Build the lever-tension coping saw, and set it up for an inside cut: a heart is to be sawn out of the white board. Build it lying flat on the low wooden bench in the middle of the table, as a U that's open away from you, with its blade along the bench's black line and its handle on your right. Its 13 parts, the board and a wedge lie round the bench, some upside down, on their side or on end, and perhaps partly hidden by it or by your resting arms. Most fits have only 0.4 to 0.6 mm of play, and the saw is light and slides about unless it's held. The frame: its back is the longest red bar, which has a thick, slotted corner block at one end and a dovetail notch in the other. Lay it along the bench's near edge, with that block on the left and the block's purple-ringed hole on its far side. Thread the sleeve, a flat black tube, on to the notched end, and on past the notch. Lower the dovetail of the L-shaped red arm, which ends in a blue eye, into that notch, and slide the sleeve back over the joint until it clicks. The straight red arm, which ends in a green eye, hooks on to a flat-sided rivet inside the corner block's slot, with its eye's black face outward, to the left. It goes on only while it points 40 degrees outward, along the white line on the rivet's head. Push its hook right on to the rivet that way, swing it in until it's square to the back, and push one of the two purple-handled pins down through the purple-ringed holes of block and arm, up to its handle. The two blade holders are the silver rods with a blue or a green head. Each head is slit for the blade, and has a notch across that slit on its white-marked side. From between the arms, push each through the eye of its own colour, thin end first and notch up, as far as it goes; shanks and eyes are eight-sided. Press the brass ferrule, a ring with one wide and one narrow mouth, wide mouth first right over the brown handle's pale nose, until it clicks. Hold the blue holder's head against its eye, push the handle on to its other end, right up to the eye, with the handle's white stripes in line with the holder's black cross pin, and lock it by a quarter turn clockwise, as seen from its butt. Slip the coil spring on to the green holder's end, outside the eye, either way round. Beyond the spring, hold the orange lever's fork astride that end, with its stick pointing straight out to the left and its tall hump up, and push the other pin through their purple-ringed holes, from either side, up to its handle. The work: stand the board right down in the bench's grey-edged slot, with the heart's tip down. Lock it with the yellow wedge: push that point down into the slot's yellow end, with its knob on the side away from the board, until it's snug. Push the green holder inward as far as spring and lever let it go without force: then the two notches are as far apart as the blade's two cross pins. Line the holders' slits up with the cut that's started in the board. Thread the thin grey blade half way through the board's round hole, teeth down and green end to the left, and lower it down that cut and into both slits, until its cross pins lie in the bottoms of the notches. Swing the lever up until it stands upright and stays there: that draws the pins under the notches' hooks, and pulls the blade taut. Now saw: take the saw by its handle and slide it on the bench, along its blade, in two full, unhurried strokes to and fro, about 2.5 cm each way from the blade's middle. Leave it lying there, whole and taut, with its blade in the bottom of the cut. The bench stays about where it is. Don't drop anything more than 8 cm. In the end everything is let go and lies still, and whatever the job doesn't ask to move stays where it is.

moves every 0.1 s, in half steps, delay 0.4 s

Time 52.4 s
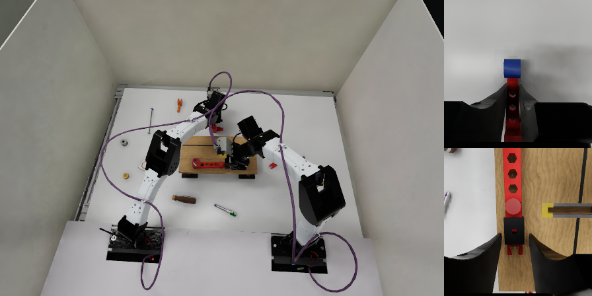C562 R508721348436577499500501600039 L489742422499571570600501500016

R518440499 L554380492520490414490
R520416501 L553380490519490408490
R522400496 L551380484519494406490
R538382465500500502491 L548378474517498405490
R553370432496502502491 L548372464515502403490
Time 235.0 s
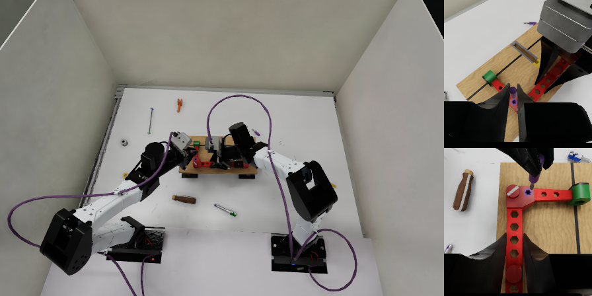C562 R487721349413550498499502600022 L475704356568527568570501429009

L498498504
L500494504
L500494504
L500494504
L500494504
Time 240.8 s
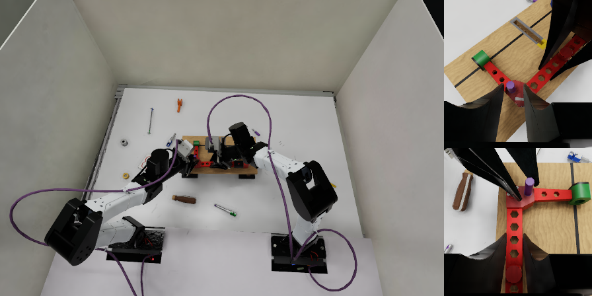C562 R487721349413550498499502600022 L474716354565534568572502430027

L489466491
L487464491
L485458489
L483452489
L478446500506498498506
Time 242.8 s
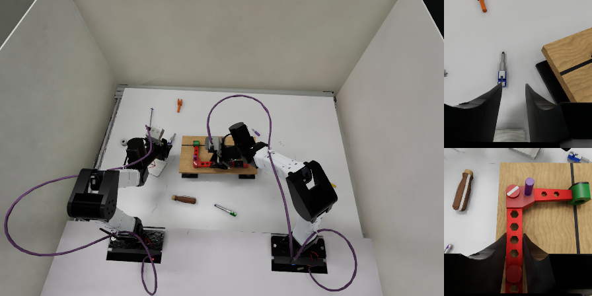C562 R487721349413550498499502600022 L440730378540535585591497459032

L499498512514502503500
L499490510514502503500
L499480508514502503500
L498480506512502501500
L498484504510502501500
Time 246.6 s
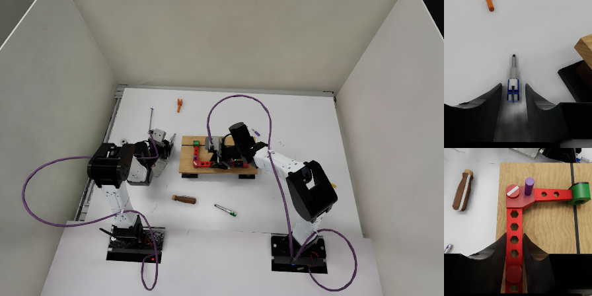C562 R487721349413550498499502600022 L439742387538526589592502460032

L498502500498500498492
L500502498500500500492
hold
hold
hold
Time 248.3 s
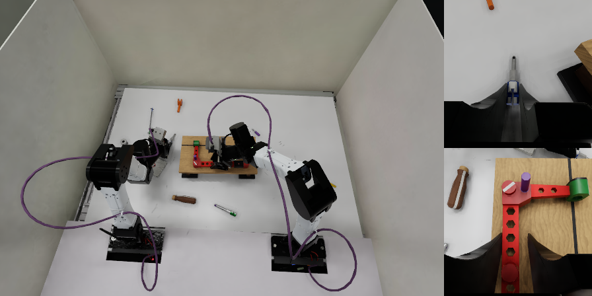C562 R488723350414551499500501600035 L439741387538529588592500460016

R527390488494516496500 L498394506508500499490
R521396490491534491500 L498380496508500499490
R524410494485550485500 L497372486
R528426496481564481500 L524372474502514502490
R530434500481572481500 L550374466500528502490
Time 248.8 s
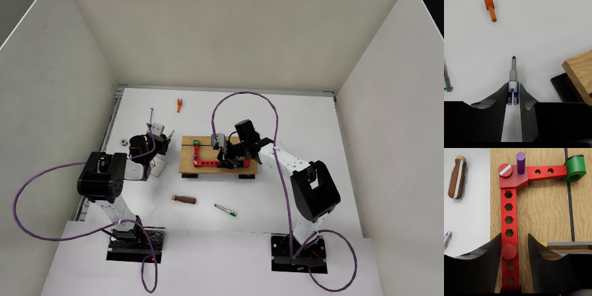C562 R495721351418557501505505600035 L439731387538529588592500460016

R530436500485578485500 L596412469496552504490
R528434498489580489500 L634452470494572506490
R530432498496582494500 L658490469495584508490
R530434500500584498500 L664506466497588508490
R532438500506586504500 L659504456500590504490
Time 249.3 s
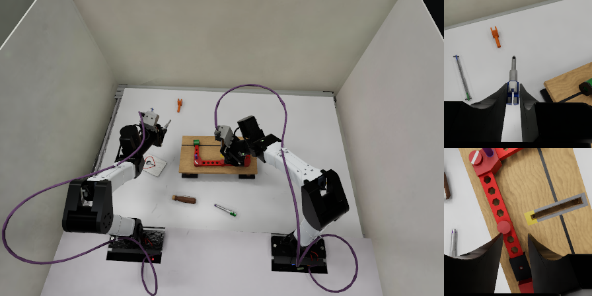C562 R505717354436574522543510590035 L442706385543525587589501455016

R536446499508588505500 L657488453506592500490
R540454497513590509500 L652476443512592495490
R542460497517590511500 L650476435513592491490
R544462497523588514500 L649488429513592487490
R544456499529586518500 L647500431511590485490
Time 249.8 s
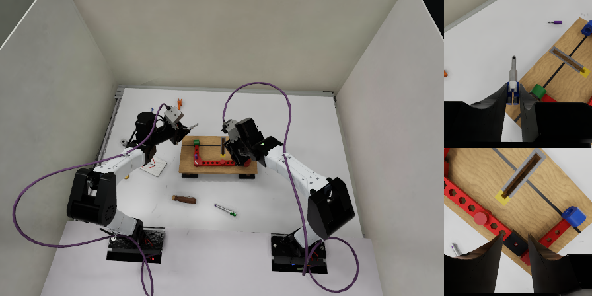C562 R514714356464581547581502559035 L471708381577531555558499419016

R528466504530568520500 L615526460509568487490
R511476513528550522500 L581542484509544489490
R491488517524528522500 L540542495509524491490
R481496515520516521500 L518526501511516489490
R473488512515508519500 L512494501517512489490
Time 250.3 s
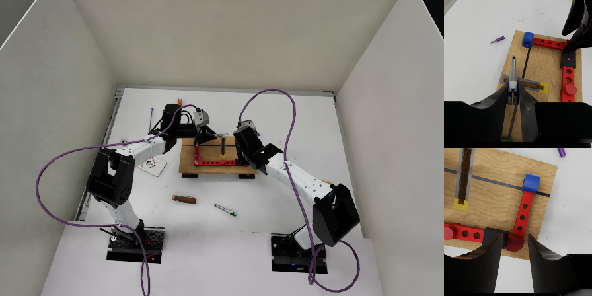C562 R525716357494578562598494517035 L496709375595527516517499401016

R473482508513504517500 L508476499517512489490
R472480504511502517500 L508474495515512491490
R474476502511500517500 L506476494511510491490
R474476500509500517500 L505478492511510491490
R474476498509500515500 L505478492509510491490
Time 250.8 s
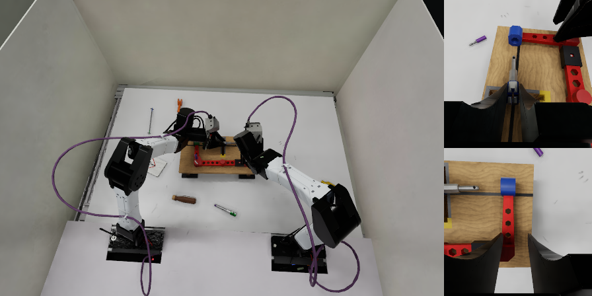C562 R528718359503573568600495501035 L504720374596526505506497400016

R476476498507500514500 L503482492508508493490
R478476498507498512500 L502488494506506496490
R484478497507498510500 L500492496
R492482499505498508500 L500494496
R496492498 L498496498
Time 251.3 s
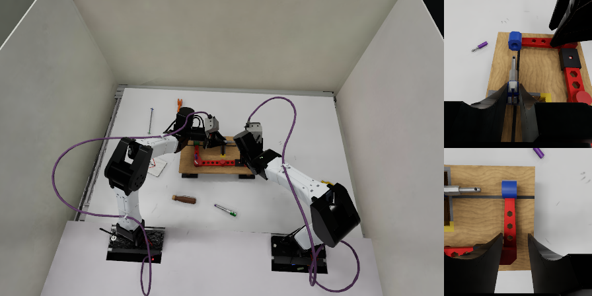C562 R527719359502572569600498499035 L504718374597523503503501400016

hold
R498508498
R498508498
R500508498
R500508498 L498496500
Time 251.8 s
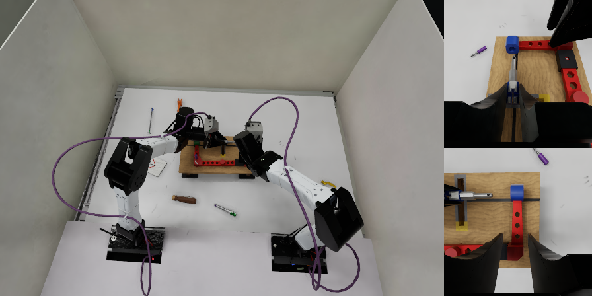C562 R525715360499569573600503499035 L505718373598522502501503400016

R502506500 L498496500
R502506500 L500496500
R502506500 L500494502
R502506500 L500496502
R502506500
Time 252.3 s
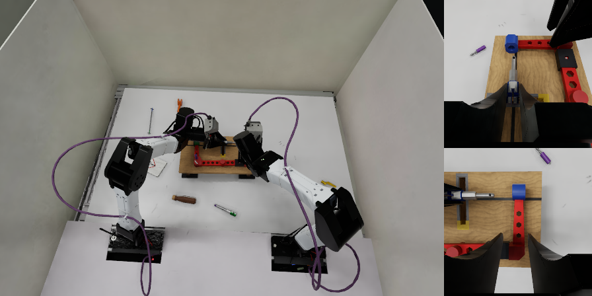C562 R525715359498569572600504500035 L505718373598522501501502400016

R502506500
R502506500
hold
hold
hold
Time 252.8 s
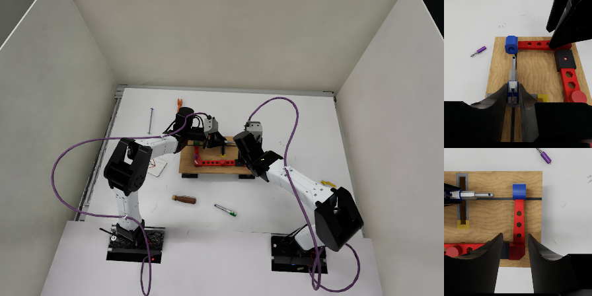C562 R524715359497570572600504500035 L504717373598522502501503400016

hold
R505510508498502498500 L502508506
R507522514 L505516508
R508530522496502498500 L507522512498498498490
R506528524 L509528513
R504516524 L509530513
R501510520 L511534509
R497506518 L513532507494500500490
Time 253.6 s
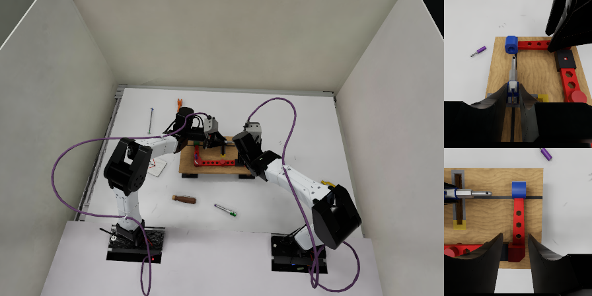C562 R525719359499572570600501500035 L504717373598522502501503400016

R497504514 L511528507494498500490
R499502512 L513526507
R501498510 L515526507
R501496510 L519526507
R501496510 L520526505
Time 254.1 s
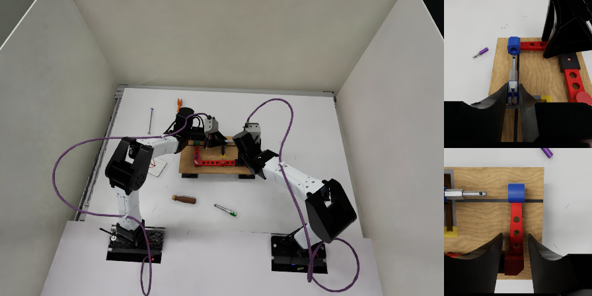C562 R525722361499572569600501500035 L505718374598520502501504400016

R501496508 L523526506
R501496508 L525522506
R500498504500500500472 L521520509
R500498502500500500472 L517518511
R500498500500500500481 L515516511
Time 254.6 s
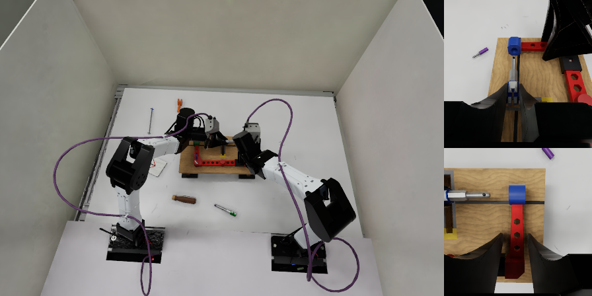C562 R525723362499572570600502500035 L506719374598521503502503400016

R500498500500500500491 L513516511
R500498500500500500491 L513518511
R500498500500500500491 L513518511
R500500500 L511516507
R500502500 L506510504
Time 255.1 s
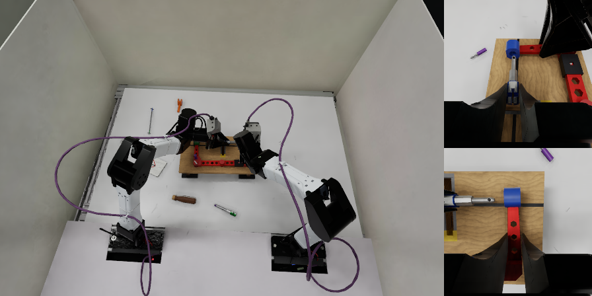C562 R525723363499571570600502500018 L507719374598521503502503400016

hold
L502496502
hold
hold
hold
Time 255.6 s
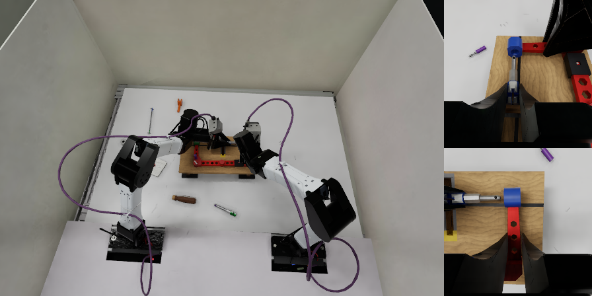C562 R525723363499571570600502500018 L509721375598521503502501400016

hold
L502502496
L505502492496500502490
L505502492
L504502494
L504502496
L506502500
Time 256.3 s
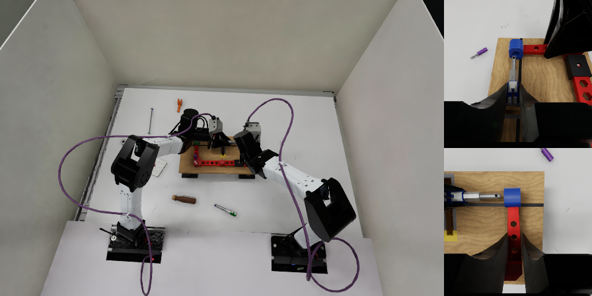C562 R525723363499571570600502500018 L509721375598521503503502400016

L512502499
L514502499
L516504499
L514504499
L518504499
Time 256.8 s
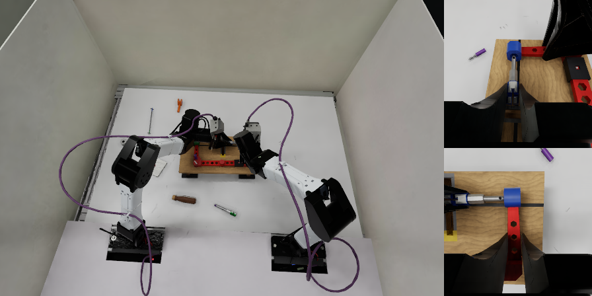C562 R525723363499571570600502500018 L510721374598521503502502400016

L520500499
L518500501
L514500503
L510500501
L504502500
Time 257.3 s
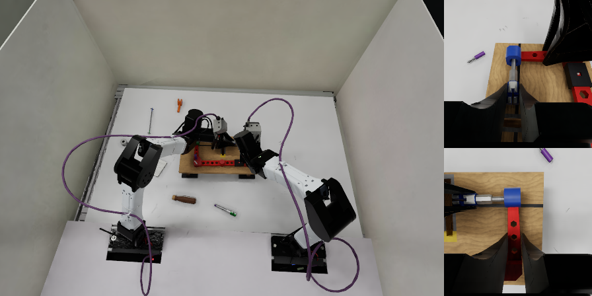C562 R525723363499571570600502500018 L514721374598521502502501400016

hold
hold
hold
L504500500
L508498499
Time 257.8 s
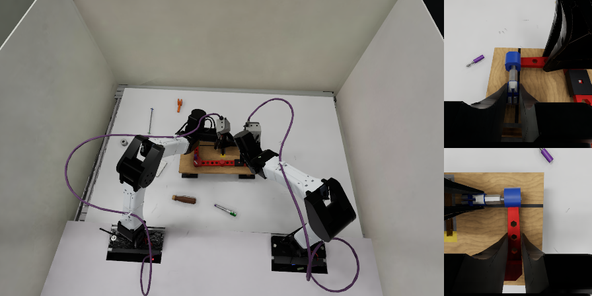C562 R525723363499571570600502500018 L516721375598521502502501400016

L510498501
L512498501
L512498501
L512500501
L514502499
L518500499
L520498501
L518498501
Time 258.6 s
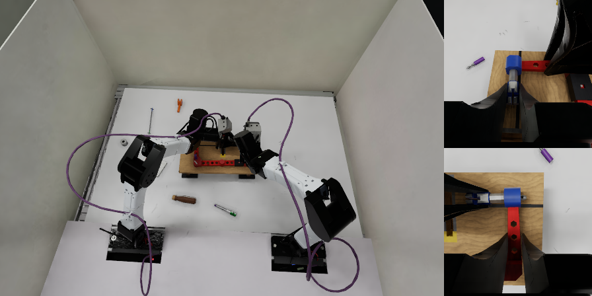C562 R525723363499571570600502500018 L517721375598521503503501400016

L518498501
L518498501
L512498501
L508498499
hold
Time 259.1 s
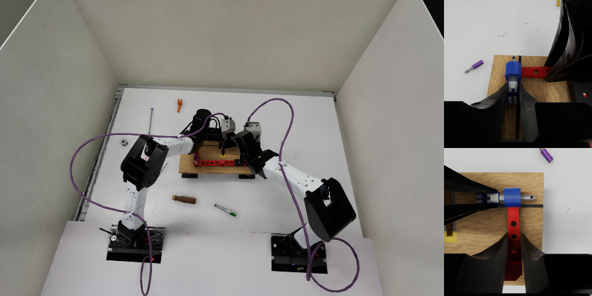C562 R525723363499571570600502500018 L521721375598522503503501400016

hold
hold
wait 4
R498500500500500500514
R498498500
R498498500500500500513
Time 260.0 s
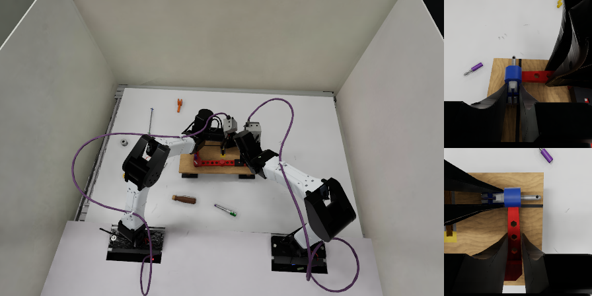C562 R525723363499571570600502499018 L522721375598522503503500400016

R500492502
R500492502 L494502504
R502492502 L494502504
R502492502 L494500504
R502484500 L494502504
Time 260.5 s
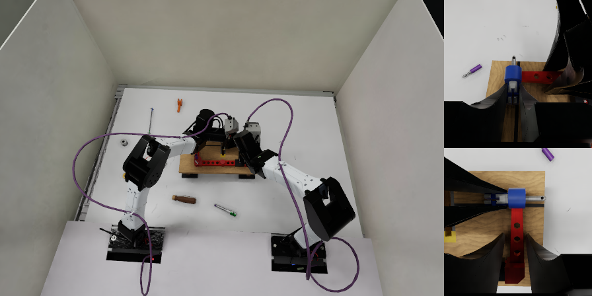C562 R525723363499572570600502500031 L523721374598522502502500400016

R502478496 L496500502
R501468492
R503458488
R503444482
R499426480
R490408471506496504500
R483394461508490503500
R465406428506468504500
R449426399504446504500
R443456376500428502500
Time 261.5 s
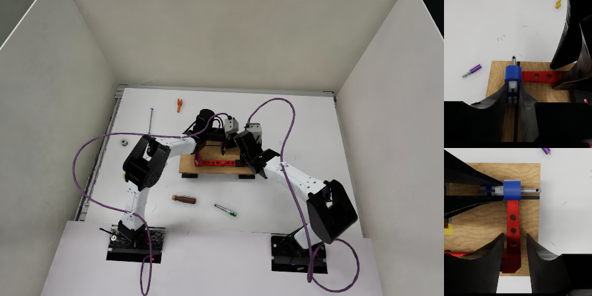C562 R527721360500574567600500500031 L523721374598522502502500400016

R448488361498418500500
R460520359498416496500
R462534360500414496500
R464546364502412500500
R465548372506412506500
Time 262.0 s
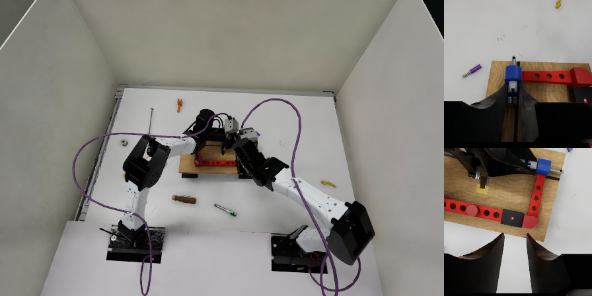C562 R519710341479574564596502529031 L523721374598522502502500400016

R467550382509414511500
R468550388511416515500
R465534426511436517500
R461520459511456517500
R457504493511476517500
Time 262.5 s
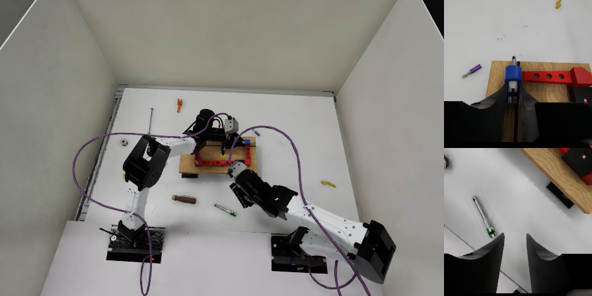C562 R517722315457579544572501569031 L523721374598522502502500400016

R458500505511486517500
R464496507509490515500
R470488506509492513500
R472482506509492513500
R474480504509492511500
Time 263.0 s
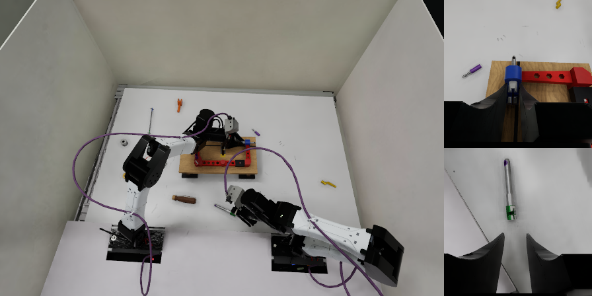C562 R516733302445578529549502587031 L523721374598522502502500400016

R476482504507494512500
R478484504507494510500
R480484503505496510500
R486488501504496506500
R492492501
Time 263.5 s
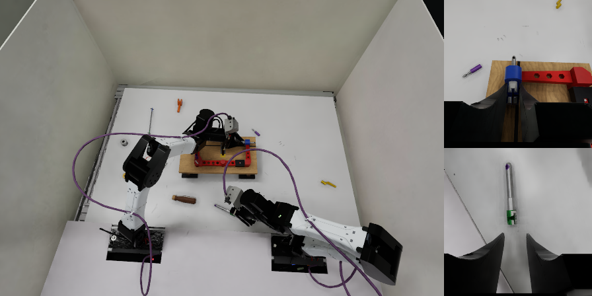C562 R515733303443577529548502588031 L523721374598522502502500400016

R496496500
hold
hold
hold
R498504500
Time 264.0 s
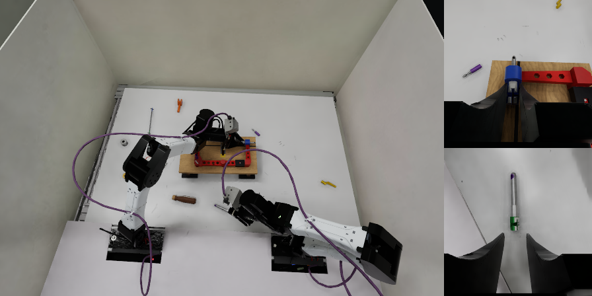C562 R513732303440574530545501589031 L523721374598522502502500400016

R496508500500498500500
R494512500
R494518500
R494524500
R494526498498496498500
R492528499
R492528499
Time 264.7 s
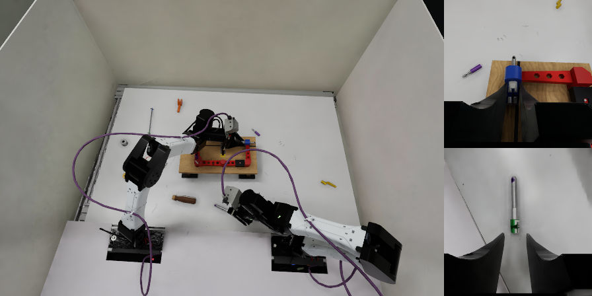C562 R511732304438573530545501590031 L523721374598522502502500400016

R492526501
R492524501
R492522501
R494520500
R496520498
